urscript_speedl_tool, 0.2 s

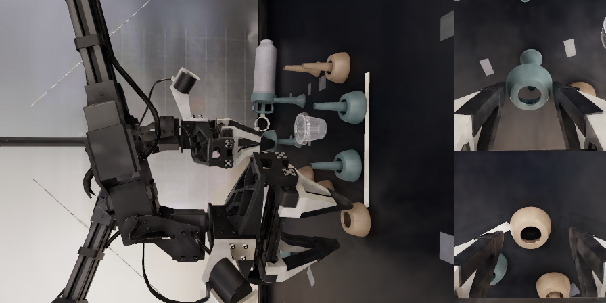R -324 165 -89, 0 100 -3, -49 -3 -87, 54. L -515 135 10, -1 100 1, 97 1 -26, 36. Camera 198, -99 14 -2, 14 99 0

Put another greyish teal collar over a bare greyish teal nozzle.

speedl(in_tool([-0.003, 0.000, 0.001, -0.01, 0.01, 0.00]), a=5) # right
rq_move(20) # right
speedl(in_tool([0.002, 0.000, 0.005, 0.00, 0.00, 0.00]), a=5) # left
rq_move(143) # left
